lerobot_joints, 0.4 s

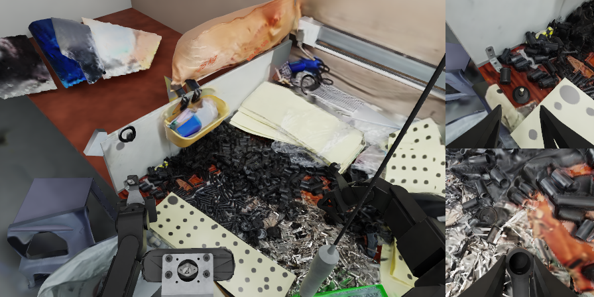R joints -41 50 48 -54 -72 41 50, 499 -384 56, 31 47 -83, 54 -80 -26, 29. L joints 10 -3 -13 96 0 20 -54, 495 181 75, 79 9 -61, 12 -99 1, 42. Camera -43 -21 855, 70 -5 -71, -3 -100 3
{"right_j1.pos": -41.1, "right_j2.pos": 50.2, "right_j3.pos": 47.8, "right_j4.pos": -53.6, "right_j5.pos": -71.9, "right_j6.pos": 40.6, "right_j7.pos": 50.2, "right_grip.pos": 29, "left_j1.pos": 10.1, "left_j2.pos": -2.8, "left_j3.pos": -12.9, "left_j4.pos": 96.4, "left_j5.pos": 0.1, "left_j6.pos": 20.0, "left_j7.pos": -54.2, "left_grip.pos": 42}

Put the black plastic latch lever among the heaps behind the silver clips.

{"right_j1.pos": -41.4, "right_j2.pos": 50.4, "right_j3.pos": 47.7, "right_j4.pos": -53.6, "right_j5.pos": -71.8, "right_j6.pos": 40.7, "right_j7.pos": 49.9, "right_grip.pos": 0, "left_j1.pos": 10.1, "left_j2.pos": -2.8, "left_j3.pos": -12.9, "left_j4.pos": 96.4, "left_j5.pos": 0.1, "left_j6.pos": 20.0, "left_j7.pos": -54.2, "left_grip.pos": 44}
